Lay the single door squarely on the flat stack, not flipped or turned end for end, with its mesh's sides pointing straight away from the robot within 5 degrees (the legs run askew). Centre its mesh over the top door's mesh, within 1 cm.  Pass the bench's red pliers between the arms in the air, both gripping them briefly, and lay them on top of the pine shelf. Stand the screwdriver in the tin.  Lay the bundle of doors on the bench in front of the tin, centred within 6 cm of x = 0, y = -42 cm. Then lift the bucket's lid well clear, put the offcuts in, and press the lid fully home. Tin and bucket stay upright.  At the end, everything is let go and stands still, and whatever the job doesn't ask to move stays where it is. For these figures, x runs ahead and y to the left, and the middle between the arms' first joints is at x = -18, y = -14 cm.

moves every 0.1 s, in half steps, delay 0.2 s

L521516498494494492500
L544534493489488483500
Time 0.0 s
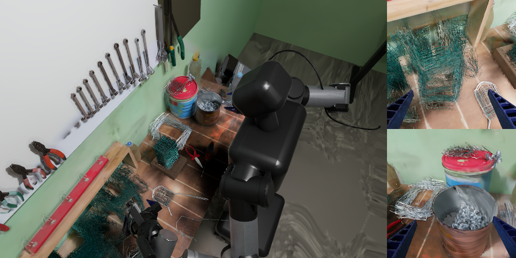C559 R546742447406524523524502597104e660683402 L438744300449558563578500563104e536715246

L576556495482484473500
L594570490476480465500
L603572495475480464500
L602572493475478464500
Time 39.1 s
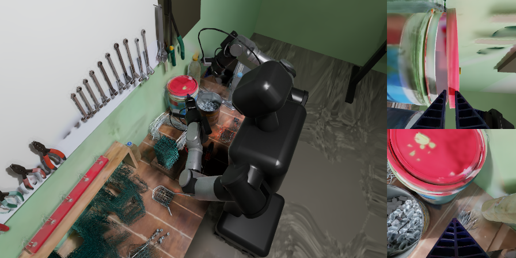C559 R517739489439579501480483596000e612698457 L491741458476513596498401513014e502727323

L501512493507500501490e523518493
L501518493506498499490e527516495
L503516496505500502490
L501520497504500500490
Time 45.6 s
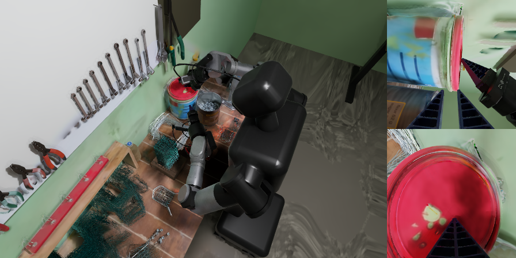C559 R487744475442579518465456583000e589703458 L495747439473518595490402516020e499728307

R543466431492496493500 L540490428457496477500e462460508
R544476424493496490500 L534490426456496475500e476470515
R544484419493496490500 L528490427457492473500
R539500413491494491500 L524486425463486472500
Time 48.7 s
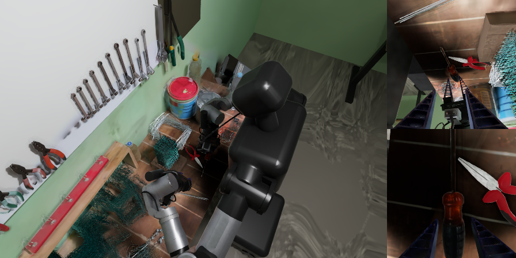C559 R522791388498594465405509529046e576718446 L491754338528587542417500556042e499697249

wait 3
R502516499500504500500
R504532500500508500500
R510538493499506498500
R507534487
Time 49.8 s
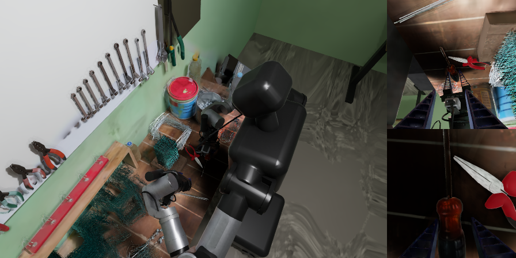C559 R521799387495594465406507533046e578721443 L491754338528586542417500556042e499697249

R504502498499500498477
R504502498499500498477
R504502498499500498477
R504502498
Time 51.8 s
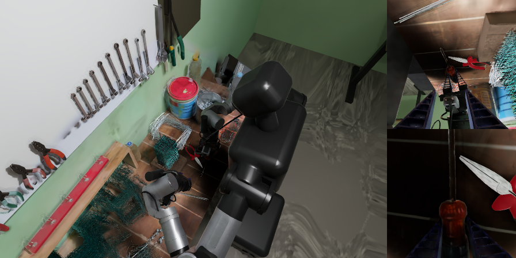C559 R523797386497594465406510533034e578720443 L491754338528586542417500556042e499697249

R506414542501516502490
R510402560499524503490
R513402574501526502490
R514404576501526502490
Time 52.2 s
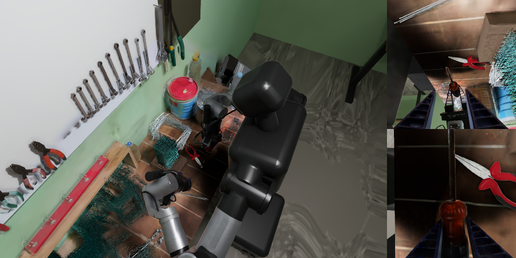C559 R524781393494594465410510542034e581713450 L491754338528586542417500556042e499697249

R511414587502524504490
R510422594504524503490
R508432604507522501490
R506442609508520503490
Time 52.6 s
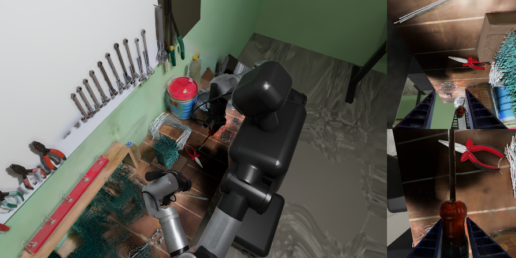C559 R528762410488594468419509558034e591700459 L491754338528586542417500556042e499697249

R506448614507520501490
R506448614509520500490
R507450615509520500490
R512454615506520499490
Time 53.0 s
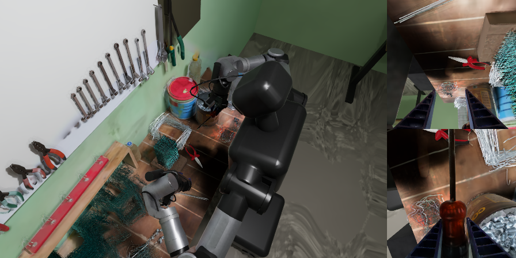C559 R530751433484595474428506569034e601686464 L491754338528586542417500556042e499697249

R517462613520514492490
R521470606532508484490
R523474598536502479490
R529478600541502475490
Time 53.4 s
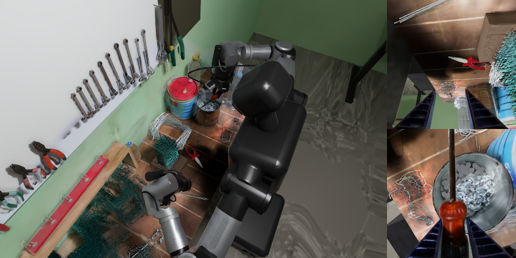C559 R533742456486598488437501577034e604677464 L491754338528586542417500556042e499697249

R517492577544498475490
R503506555545494477490e446496505
R483526511539486480490e433510501
R469538482537484484490
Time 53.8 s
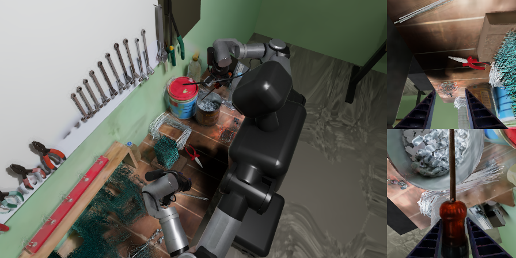C559 R538740476504598519436488576034e595676465 L491754338528586542417500556042e499697249

R464542469530482485490
R470534477528484485490
R478528489520490492490
R486526494510494497490
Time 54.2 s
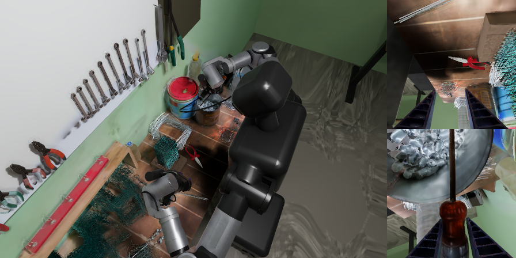C559 R532748473512589544427478565034e580679464 L491754338528586542417500556042e499697249

R490526494506496499490e477492494
R492530493506494499490e474488493
R491528496506494499490
R490528494506496499490
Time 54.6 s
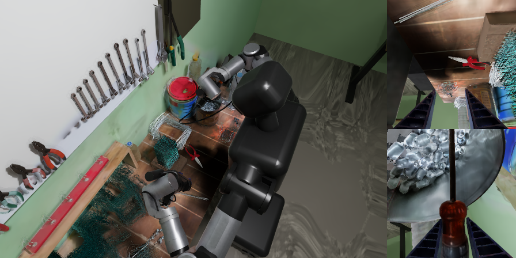C559 R529754471512585552424474559034e572680462 L491754338528586542417500556042e499697249

R490528494506496499490
R493528495504496498490e473494491
R496516497e482484496
R497500504
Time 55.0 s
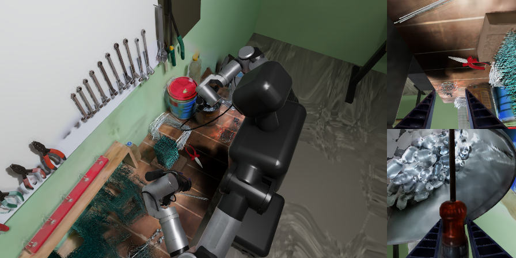C559 R527760470510582556421473555034e567682461 L491754338528586542417500556042e499697249

hold
hold
R498498501501500502514
R498498501501500502511
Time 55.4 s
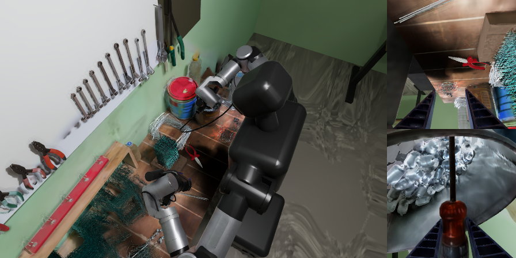C559 R527761470511582556421473555034e566680460 L491754338528586542417500556042e499697249

R500500500500500500508
hold
hold
hold
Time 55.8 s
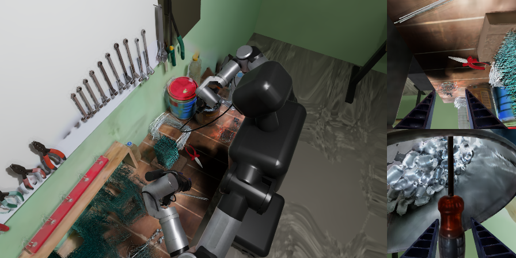C559 R527761470510582556421472555044e565680460 L491754338528586542417500556042e499697249

R498480487
R495462473
R489452465
R490452463e470456490
R488460459496504505500e475450490
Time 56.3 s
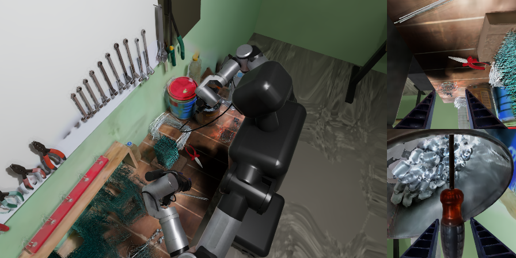C559 R527756467511582557421473555044e564678460 L491754338528586542417500556042e499697249

R489466461490510507500
R491474451477526516500
R487478444469538523500
R485482440465540524500e522460509
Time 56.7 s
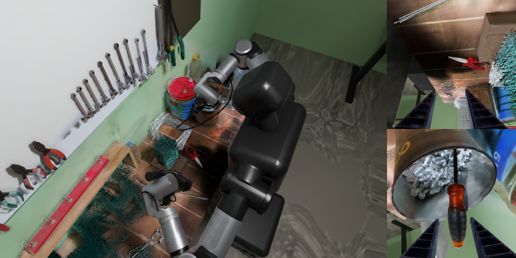C559 R526749457512586550427474563044e561670459 L491754338528586542417500556042e499697249

R489484438464540523500e530458510
R485484445467540524500
R482490444465540524500
R484500443466542522530
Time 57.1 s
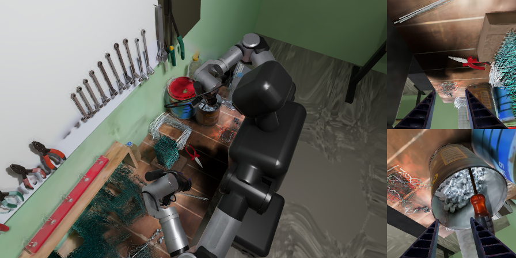C559 R524745444507597523454483587044e567664461 L491754338528586542417500556042e499697249

R482504442468544521530
R473518435484548513516
R466532430498554505500
R461546423499554503500
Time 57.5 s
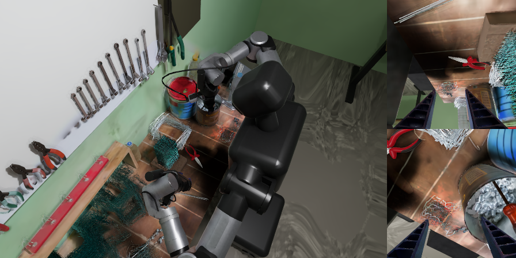C559 R519746432495600500488499599073e572664463 L491754338528586542417500556042e499697249

R457554430499556503500
R455558433501556502500
R455558433501554502500
R456560435501556502500e440564452
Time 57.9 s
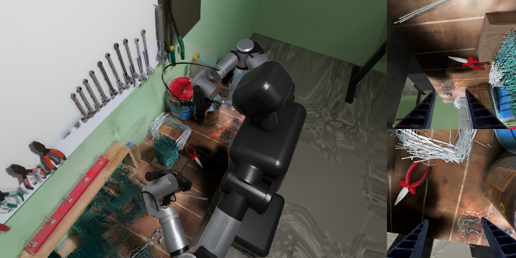C559 R510755417492600503531499595073e559672457 L491754338528586542417500556042e499697249

R458562436501558502500e446568447
R465574441498552501500
R469586453497544499500
R483594471498534496500
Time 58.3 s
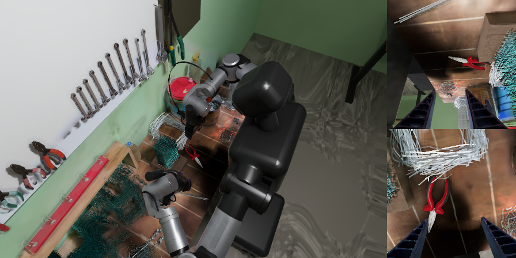C559 R501768403492599507568500573073e546684447 L491754338528586542417500556042e499697249

R490594480498526496500
R497574490498520496500
R501552493496514497500e506542481
R499524498497506499500e506526490
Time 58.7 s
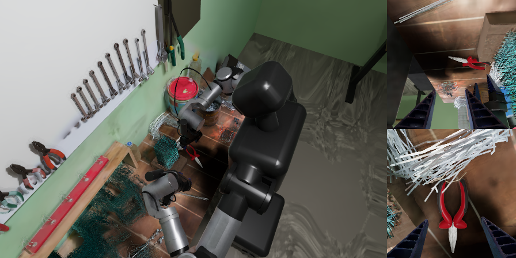C559 R496786396495600507583500556073e542695438 L491754338528586542417500556042e499697249

R503508496
hold
hold
hold
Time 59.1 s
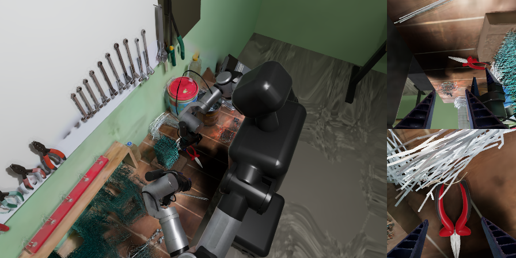C559 R496791396496600506585500552073e543700436 L491754338528586542417500556042e499697249

R499518498
R497536499
R501540502
R502534504
R503530501
R503530501
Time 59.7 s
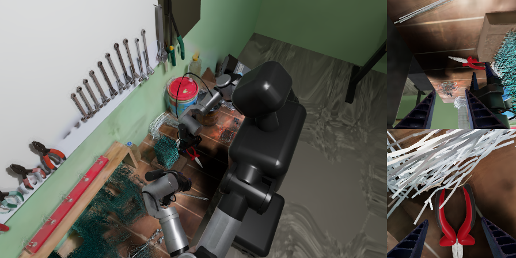C559 R496797396496600506585501552073e543703434 L491754338528586542417500556042e499697249

R503518501502500499461
R503506501502500499461
R502500499500500500476
R500500500500500500478
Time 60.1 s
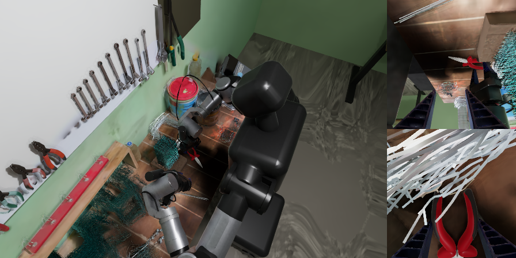C559 R496801396496600506585500552058e543705433 L491754338528586542417500556042e499697249

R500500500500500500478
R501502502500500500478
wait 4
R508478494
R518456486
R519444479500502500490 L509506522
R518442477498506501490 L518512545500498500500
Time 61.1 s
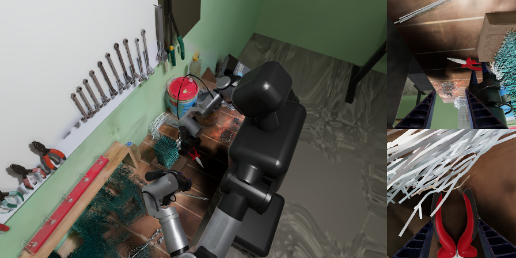C559 R498799396497600506586500552058e543704434 L491754338528586542417500556042e499697249

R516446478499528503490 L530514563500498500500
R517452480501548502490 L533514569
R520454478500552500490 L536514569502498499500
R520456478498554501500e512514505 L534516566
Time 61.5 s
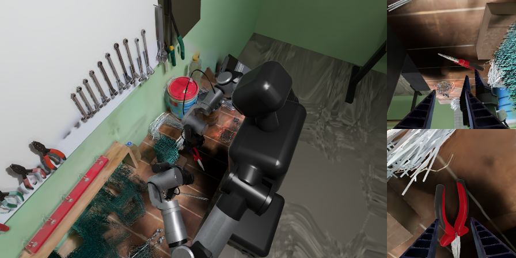C559 R502788392498600507593500537040e544701437 L494757348526587542415500553042e496702255

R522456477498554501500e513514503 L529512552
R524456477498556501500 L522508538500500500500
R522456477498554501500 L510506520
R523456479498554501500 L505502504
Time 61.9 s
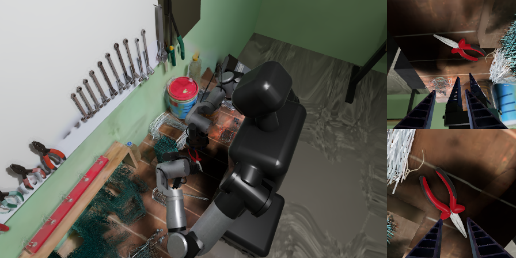C559 R507780388501600507600500495035e546702438 L500760360526586543414500552042e493709264

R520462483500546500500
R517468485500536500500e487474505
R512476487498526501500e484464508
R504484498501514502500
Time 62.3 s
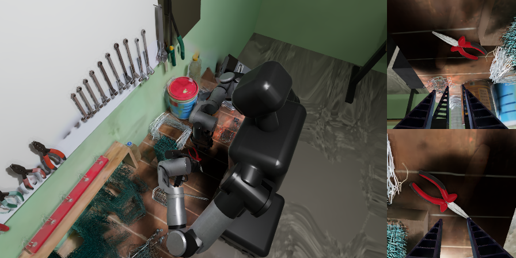C559 R512772384504600506591499458035e546702438 L501760362526586543414500552042e492711266

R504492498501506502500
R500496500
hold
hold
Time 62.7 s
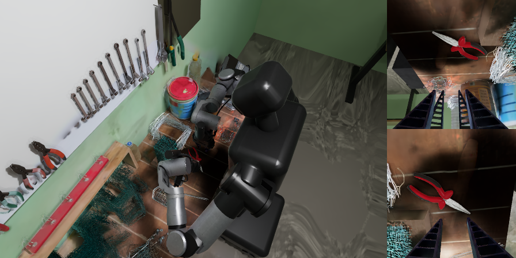C559 R514769382503600506586500449035e544698439 L501760362526586543414500552042e492711266

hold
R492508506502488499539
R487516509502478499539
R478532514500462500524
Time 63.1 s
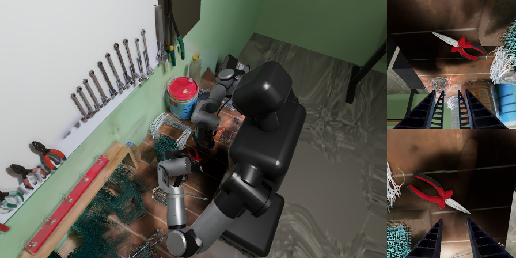C559 R513769383503600506587500451042e544698439 L501760362526587543414500552042e492710266

R472542519500448500506e495488503
R469548527502444499500e495492498
R467550528502442499500
R470550524500444500500
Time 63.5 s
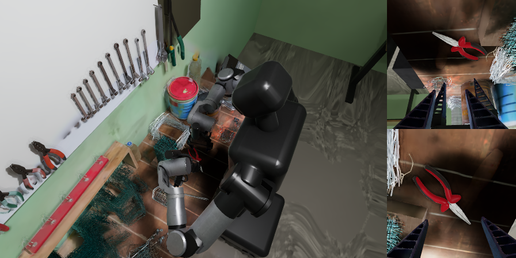C559 R508777386501600507598500482074e544697439 L501760362526587543414500552042e492710266

R469548523500446500500
R474540520502456499500
R480532514502464499500
R487522509500476500500
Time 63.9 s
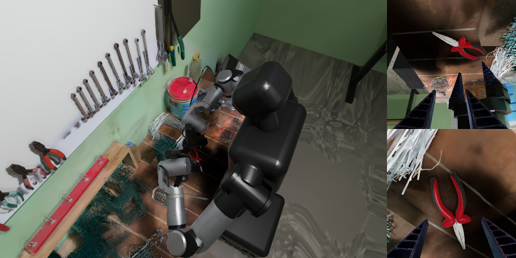C559 R502787391498600507597500525074e543698438 L501760362526587543414500552042e492710266

R490514507500486500500
R496506502500492500500
hold
hold
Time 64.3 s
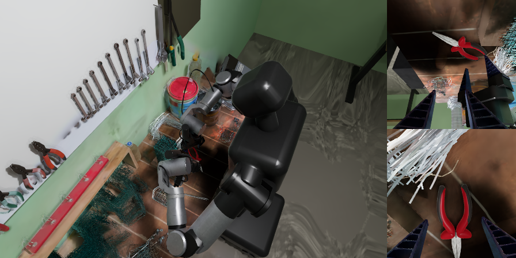C559 R499791393497600507592500540074e542699436 L501760362526587543414500552042e492710266

hold
R499518498
R500536500500502500500
R505540502
R504536500
